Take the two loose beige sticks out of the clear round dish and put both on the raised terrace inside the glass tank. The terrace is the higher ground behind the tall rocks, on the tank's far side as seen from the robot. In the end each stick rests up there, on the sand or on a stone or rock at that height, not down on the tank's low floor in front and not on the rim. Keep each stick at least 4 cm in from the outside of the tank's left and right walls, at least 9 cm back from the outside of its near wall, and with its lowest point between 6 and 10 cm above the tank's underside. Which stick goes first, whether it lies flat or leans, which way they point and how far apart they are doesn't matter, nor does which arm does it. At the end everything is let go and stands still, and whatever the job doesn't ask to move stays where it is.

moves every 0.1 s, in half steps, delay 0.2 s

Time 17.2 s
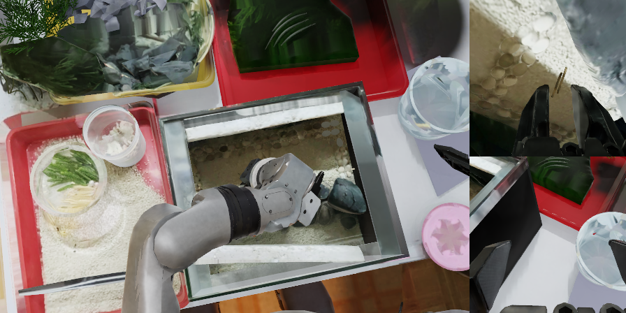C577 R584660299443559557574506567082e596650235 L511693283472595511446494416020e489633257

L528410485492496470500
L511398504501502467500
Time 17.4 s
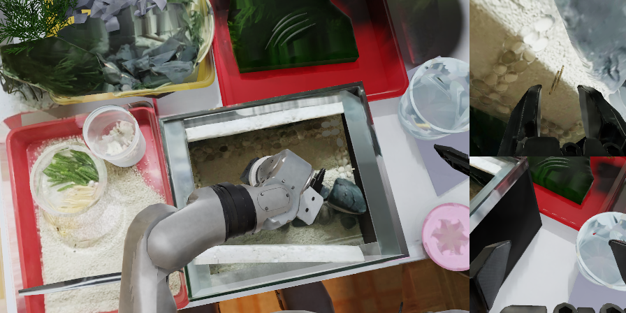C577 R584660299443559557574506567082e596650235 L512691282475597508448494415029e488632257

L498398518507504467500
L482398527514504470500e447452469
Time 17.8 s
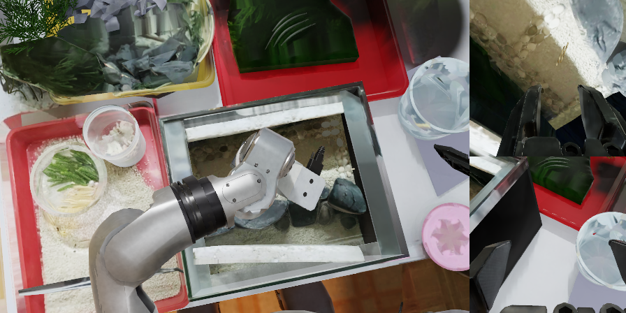C577 R584660299443559557574506567082e596650235 L511673285495599509453506412030e478623253

L502472502502506490500
L509494494498506498500
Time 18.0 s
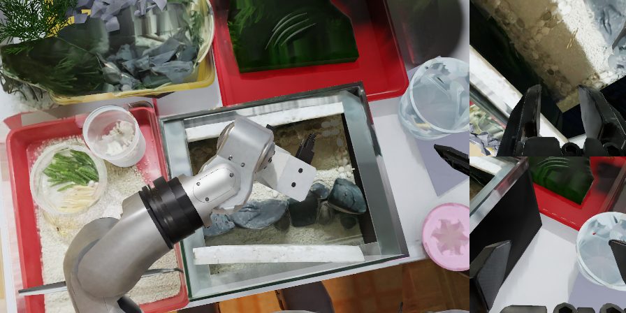C577 R584660299443559557574506567082e596650235 L508664288502599515454514412030e475620250

L507494493
L507494493
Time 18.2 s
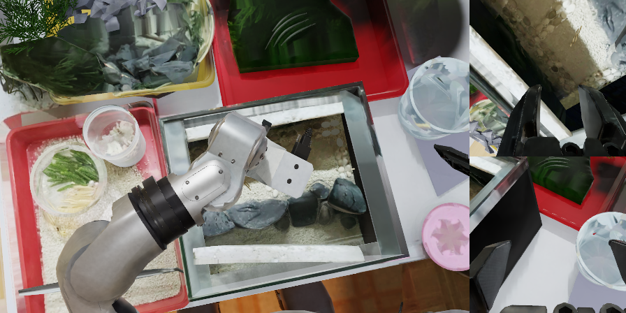C577 R584660299443559557574506567082e596650235 L508663289504599516453516413030e474619250

L507496493
L507496493
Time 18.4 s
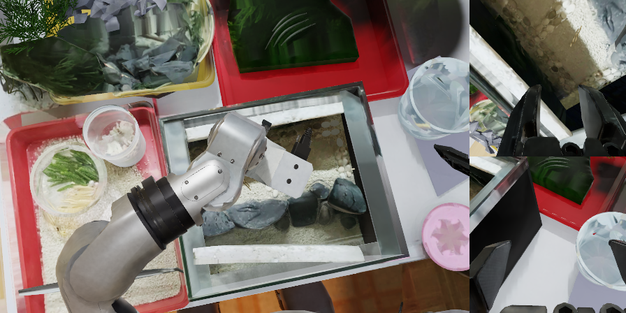C577 R584660299443559557574506567082e596650235 L508663288504599515453516413030e473619250

L507494493
L507496493
L507496493
L507494493
L507494493
L507494493
L507494493
L507494493
L507494493
L507496495
L505498497
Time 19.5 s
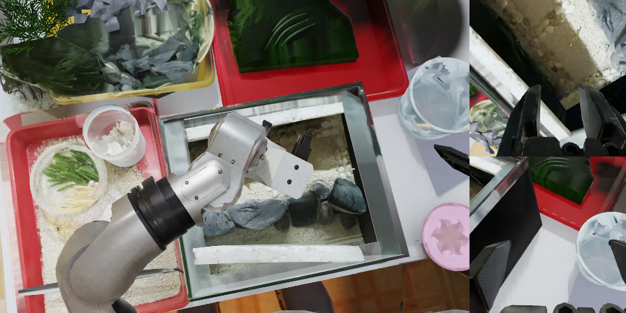C577 R584660299443559557574506567082e596650235 L508663288504599515453516413030e474619250

hold
hold
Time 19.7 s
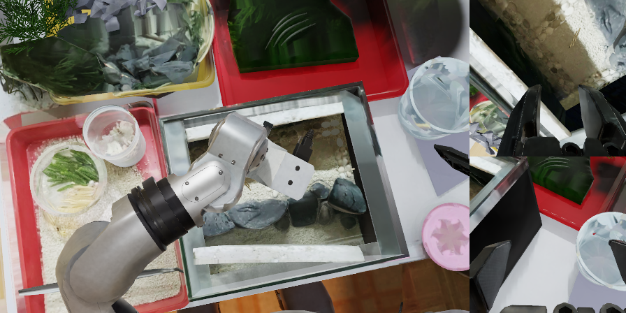C577 R584660299443559557574506567082e596650235 L509662288505599515453515413030e474619250

hold
hold
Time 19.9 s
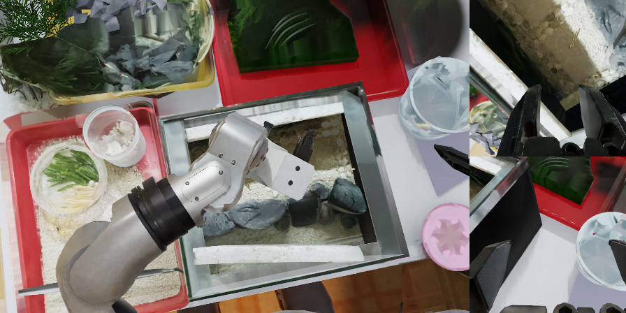C577 R584660299443559557574506567082e596650235 L509662288505599515453515413030e474619250

hold
hold
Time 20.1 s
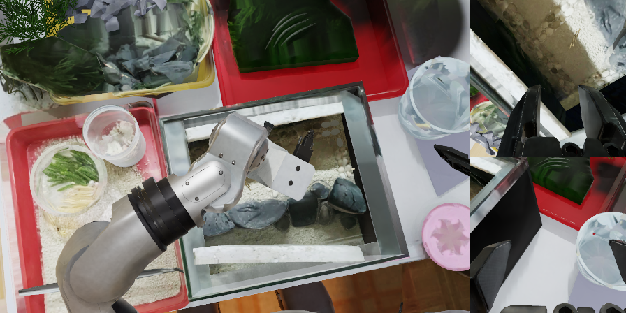C577 R584660299443559557574506567082e596650235 L509662288505599515453515413030e474619249

done
